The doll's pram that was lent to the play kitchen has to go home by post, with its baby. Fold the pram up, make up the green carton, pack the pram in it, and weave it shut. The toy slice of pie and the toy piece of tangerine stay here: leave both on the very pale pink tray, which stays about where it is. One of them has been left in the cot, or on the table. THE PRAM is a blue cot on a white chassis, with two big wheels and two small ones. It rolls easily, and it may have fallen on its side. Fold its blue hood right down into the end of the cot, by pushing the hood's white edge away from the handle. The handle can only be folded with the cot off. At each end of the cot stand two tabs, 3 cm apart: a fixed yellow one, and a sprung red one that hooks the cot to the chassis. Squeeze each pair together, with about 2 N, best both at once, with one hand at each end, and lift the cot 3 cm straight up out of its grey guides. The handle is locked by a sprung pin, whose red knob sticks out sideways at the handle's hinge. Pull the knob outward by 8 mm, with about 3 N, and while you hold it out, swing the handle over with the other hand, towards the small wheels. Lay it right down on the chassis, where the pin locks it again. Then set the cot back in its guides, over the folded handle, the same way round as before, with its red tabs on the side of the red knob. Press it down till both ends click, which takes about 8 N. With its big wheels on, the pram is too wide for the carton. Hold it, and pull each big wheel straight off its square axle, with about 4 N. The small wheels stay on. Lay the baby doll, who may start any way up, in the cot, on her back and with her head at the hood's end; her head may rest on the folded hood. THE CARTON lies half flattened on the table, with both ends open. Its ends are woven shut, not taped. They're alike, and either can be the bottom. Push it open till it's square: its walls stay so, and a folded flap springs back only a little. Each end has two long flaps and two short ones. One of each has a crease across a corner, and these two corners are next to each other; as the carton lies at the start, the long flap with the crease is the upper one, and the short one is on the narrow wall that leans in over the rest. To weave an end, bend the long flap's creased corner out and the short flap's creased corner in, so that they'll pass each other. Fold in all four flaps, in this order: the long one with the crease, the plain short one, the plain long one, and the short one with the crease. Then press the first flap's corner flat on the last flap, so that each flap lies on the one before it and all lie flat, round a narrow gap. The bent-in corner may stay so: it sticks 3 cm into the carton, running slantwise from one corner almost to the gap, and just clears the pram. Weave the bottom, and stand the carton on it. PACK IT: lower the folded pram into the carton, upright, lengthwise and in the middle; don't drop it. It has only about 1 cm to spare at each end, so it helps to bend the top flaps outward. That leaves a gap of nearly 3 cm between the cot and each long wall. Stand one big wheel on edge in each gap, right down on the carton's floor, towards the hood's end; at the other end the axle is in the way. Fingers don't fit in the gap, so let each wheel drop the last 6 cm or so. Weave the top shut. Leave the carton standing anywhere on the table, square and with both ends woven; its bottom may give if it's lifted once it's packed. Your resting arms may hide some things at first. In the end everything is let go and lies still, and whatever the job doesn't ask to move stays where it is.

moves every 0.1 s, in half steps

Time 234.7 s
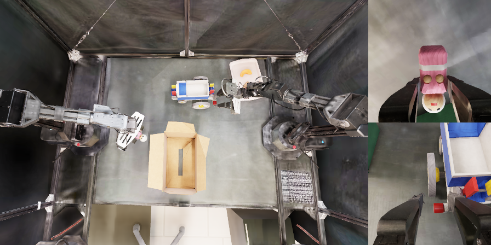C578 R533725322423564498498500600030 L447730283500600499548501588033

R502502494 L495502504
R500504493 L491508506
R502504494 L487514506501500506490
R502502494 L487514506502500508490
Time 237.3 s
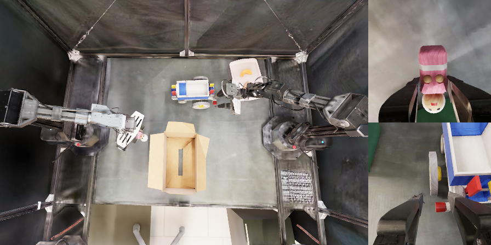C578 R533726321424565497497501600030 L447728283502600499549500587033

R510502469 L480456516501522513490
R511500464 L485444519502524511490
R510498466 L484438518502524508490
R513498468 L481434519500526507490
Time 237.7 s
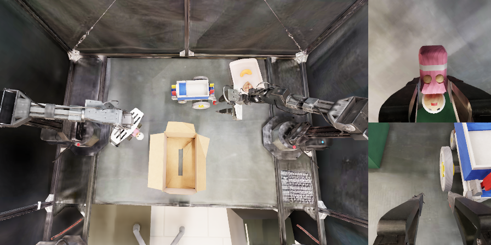C578 R535727315424565497497502600030 L445718285499600499563501577033

R513498473 L480436516501526506490
R513496468 L485436519501530506490
R518498461 L490432520501536506490
R511496471 L502440523500538507490
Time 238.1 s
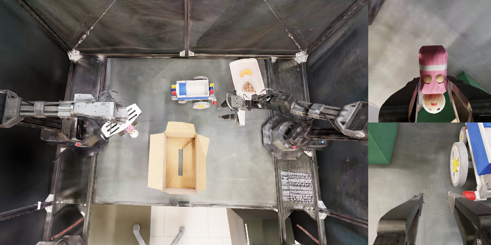C578 R538726309424565497496501600030 L444705287499600498579502561033

R506498487 L511454524500538507490
L527470524500540507490
L533482526500540507490
L539486528500540507490
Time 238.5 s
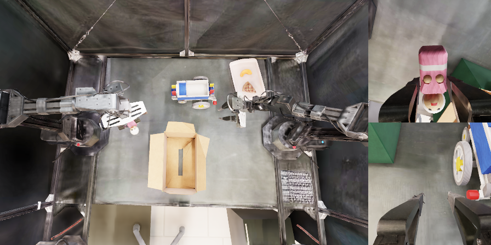C578 R538726308424565497497500600030 L448697290499600498593502537033

L542488527500540507490
L543490530501540506490
L542492531501540506490
L542492534501540506490
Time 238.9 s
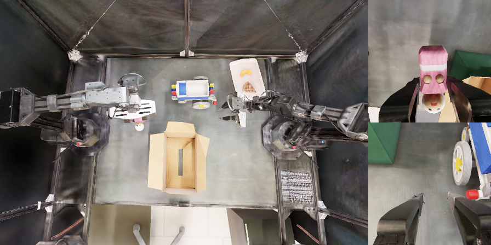C578 R538726308424565497497501600030 L456693294499600498600502509033

L542496534501540506490
L541496536500538504490
L540496535500538504490
L540498538502538504490
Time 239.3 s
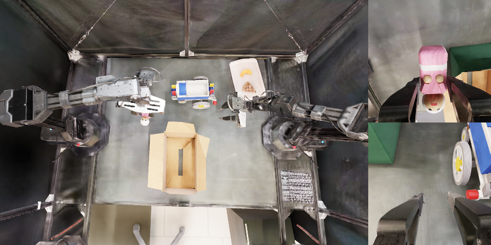C578 R538726308424565497497501600030 L463691298498600497598501482033

L539500539502540504490
L539500539502540504490
L537500543501540506490
L537502543501540506490
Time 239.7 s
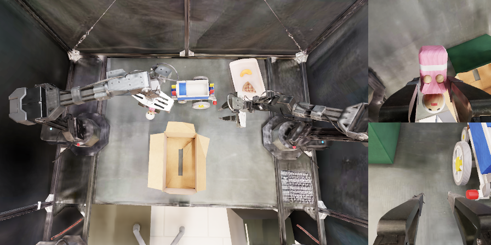C578 R538726308424565497497501600030 L471689304498600497589500455033

L537504543501540503490
L536504544501538503490
L535504546501538503490
L533504545501540503490
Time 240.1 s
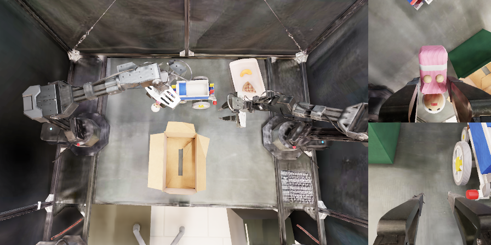C578 R538726308424565497497501600030 L477689310498600497574500433033

L533508545501540503490
L533510545501540503490
L534510548501538503490
L541518550502538501490
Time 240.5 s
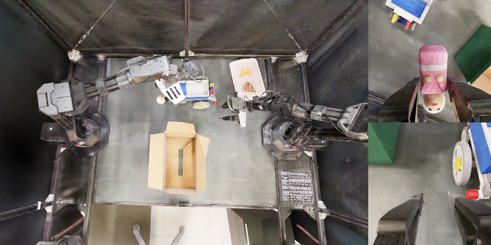C578 R538726308424565497497501600030 L483689316498600497552499415033

L545528555502540501490
L552536557502536501490
L555542554501532503490
L548540547502524504490
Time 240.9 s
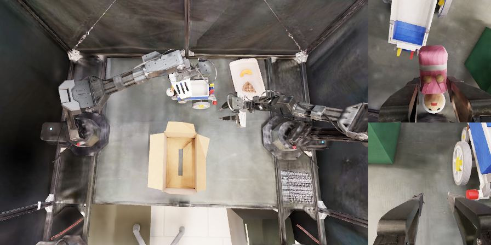C578 R538726308424565497497501600030 L493695324498600497530498405033

L545544545503522502490
L547548545502522501490
L548550547503522499490
L528536537502512501490
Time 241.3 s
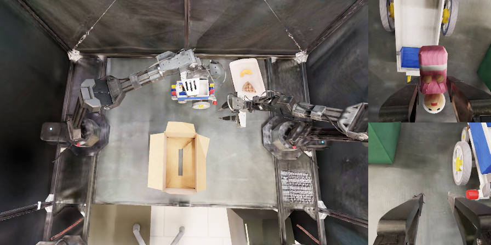C578 R538726308424565497497501600030 L502703330497600498516498401033

L522532533502510501490
L521530530502510501490
L519534529502510501490
L514528526502508501490
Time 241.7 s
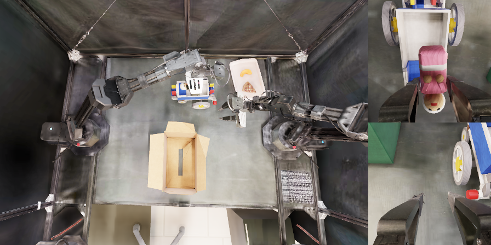C578 R538726308424565497497501600030 L506709334497600498508498400033

L511520524503506499490
L509516520501506498490
L509516520
L506514520502502501490
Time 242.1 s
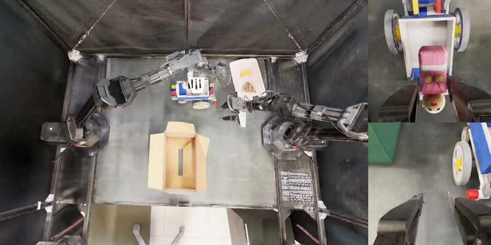C578 R538726308424565497497501600030 L508712336498600498503498400033

L502508515
L498504511
L498500511
R498496503 L500504507
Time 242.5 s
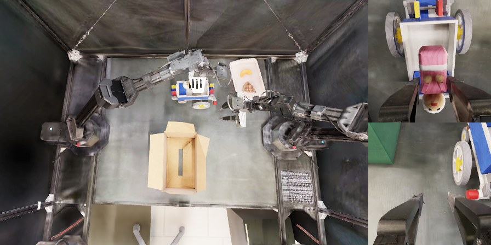C578 R538726308424565497497501600030 L509713336498600498502498400033

R498494506 L501510506502500501490
R497492508 L501510503
R495490508 L501506503
R495492508 L499506502
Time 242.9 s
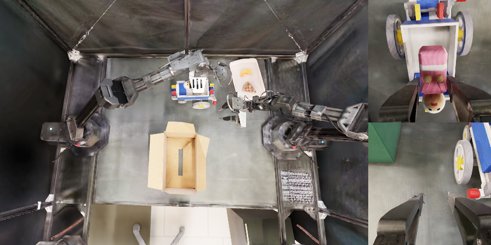C578 R539726308424565496496502600030 L509713336498600499502499400033

R495490508 L496506502
R496492510 L498504503
R495492508 L496504502
R495492508 L497504505
R495492508 L496504502
R495492508 L496504502
R495494508 L495500504
R496494507 L496502502
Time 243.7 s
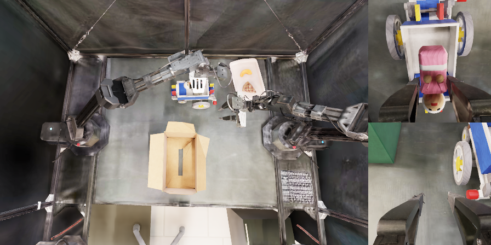C578 R538726308424565497497501600030 L509714337498600498502499400033

R497496505 L496502502
R497496505 L495502504
R498496503 L495502504
R498496503 L497504505
L495502504
R498496503 L496502502
R498496503 L496502502
L496502502
L496502502
L496502502
L495502504
L495502504
L495502504
L497502505
L496502502
L499532502
L499562502
L497554501
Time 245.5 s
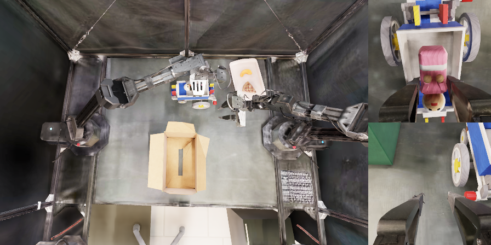C578 R538725309424565497497501600030 L510721337497600498502498400033

L496536502
L496524500
L496522502
L496522502
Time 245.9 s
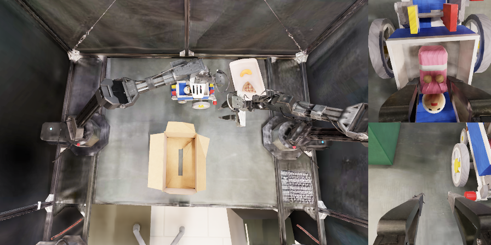C578 R538725309424565497497501600030 L510728336497600498502498400033

L496508502
L494506501
L493506500499500502514
L493506500500500504509
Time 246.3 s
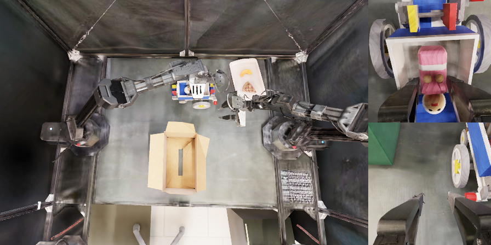C578 R538725309424565497497501600030 L510729337499600499502499400035

L492506502500500504506
L494504501501500503505
L496504502500500500505
L496506502501500503505
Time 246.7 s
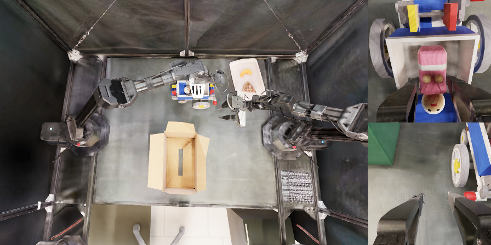C578 R538725309424565497497501600030 L510729336498600499502499400036

L498468503500500500505
L501426503501500498505
L504408505
L501406503500500500500
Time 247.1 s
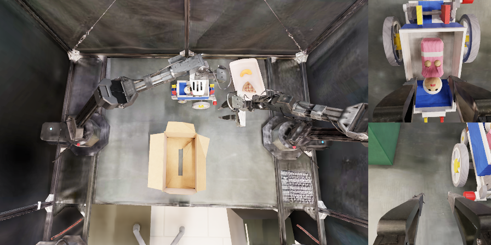C578 R538725309424565497497501600030 L510717337499600499502499400041

L499446502
L496476502
L497494501
hold
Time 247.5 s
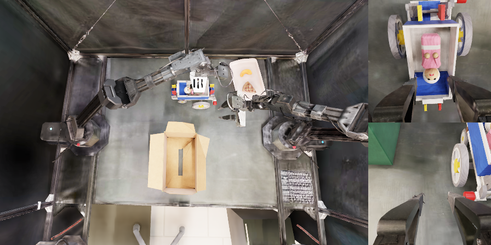C578 R538725309424565497497501600030 L510712337498600498502499400041

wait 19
L499498490500484500500
L500498481502466501500
L502498482500430500500
L504496486501404498500
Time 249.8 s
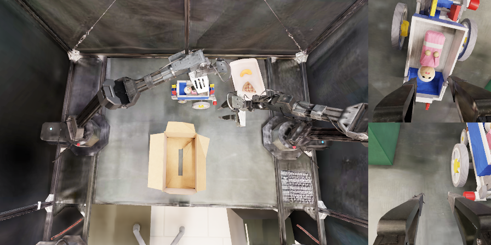C578 R538725309424565497497501600030 L509713336497600498534499406041

L505496489500390500495
L504496493500386500495
L506500494500384500495
L507510497500384500500
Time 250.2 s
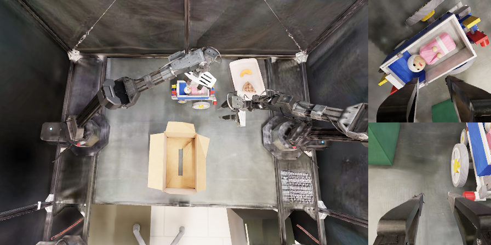C578 R538725309424565497497501600030 L509711334498600498589501454035

R495502516 L506510502500384500500
R490502531502500501500 L504510500500384500500
R486502544 L501506503500384500500
R484500544499502502500 L499500502500384500500
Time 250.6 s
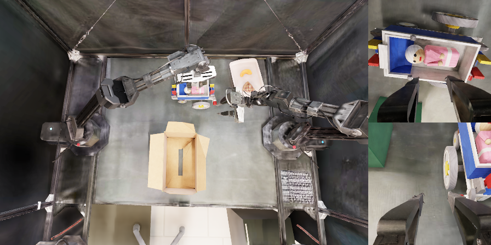C578 R536725314423564498498500600030 L510712333499600498596502529035

R484502544 L500496500502382501494
R483500541 L499500502502390501494
R489500529501500498500 L500502500502428501500
R494500513 L499500502502424501500
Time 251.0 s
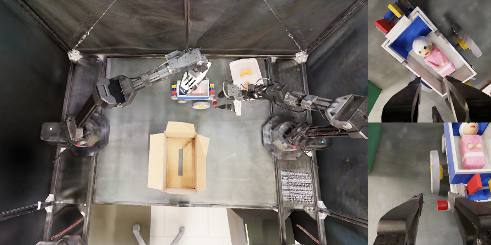C578 R534725321423564499498500600030 L511712334500600499560501580029

R496500502 L498504499499404502500
L499502487500418500500
L500502478500448500500
L502500475502470501500
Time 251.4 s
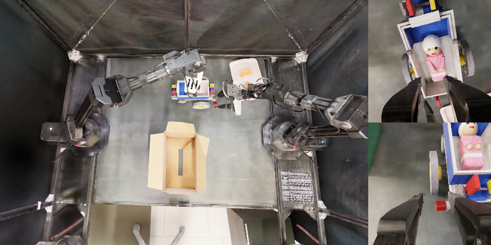C578 R534725321423564499498500600030 L510712333500600499518501598029

L503504476501486503500
L502504475499488502495
L502504475499486502495
L502502475499482502500
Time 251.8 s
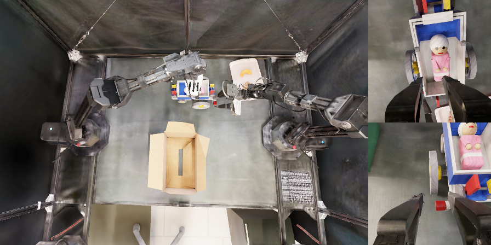C578 R534725321424565499499500600030 L510712331500600499507501600025

L502504471499482502500
L503504473501486503500
L503504481502494501500
L502506482
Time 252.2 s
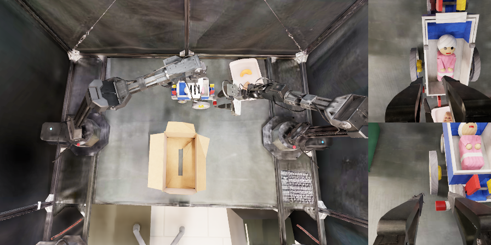C578 R534725321424565499499500600030 L511712329500600500499500600025

L500504488
L501504491
L502504489
L502504489
L502504489
L502506489
L501504491
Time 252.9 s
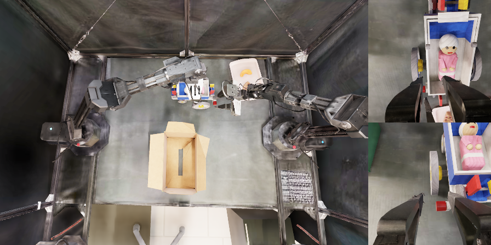C578 R534725321424565499498500600030 L511712328500600500500500600025

L500504496
L498504499
L498504499
L499504497
L500504500
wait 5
L500504500
hold
hold
L500504500
hold
hold
hold
hold
R477518499 L504532498
R452534498 L505560492499500502500
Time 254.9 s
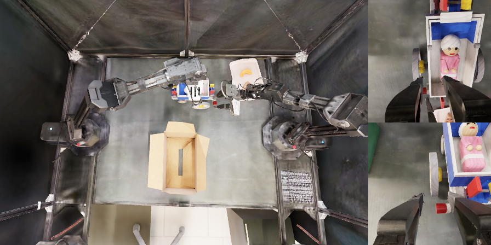C578 R531727321423564499499501600030 L511714327500600500500500600025

R439544495 L506572490
R447540494 L503570492498502503500
R458534499 L498572496497500505500
R473522502 L497556498498500506500
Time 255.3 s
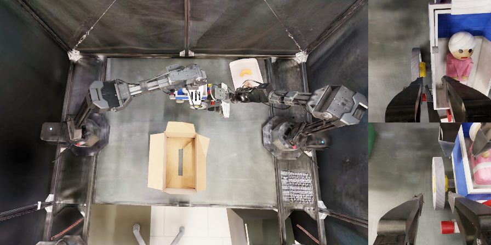C578 R522732320423564498498501600030 L512724326500600500500500600025

R490514501 L497534498
R500508504 L497520498
R504508505 L497516498
R505510503 L496516500
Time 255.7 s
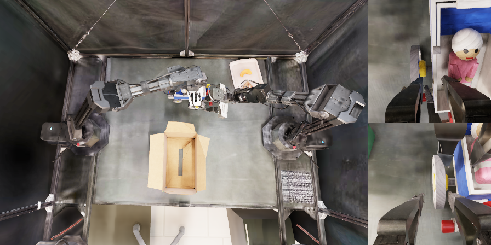C578 R521733320423563498498501600030 L512726326499600500500500600025

R505508503501502498470 L497512498498500503475
R505508503501502498470 L498508499499500502475
R504506500501500498484 L498506499499500502488
R507506500501500498489 L498504499
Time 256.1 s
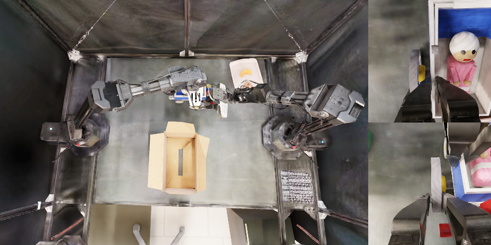C578 R521733320423563499500501600011 L512727326498600500500500600003

R506506499501498498489 L498504499
R507508500501498498489 L500504500
R494492501 L489488502
R483476501503498499490 L475472505498500499497
R471462501 L467460507
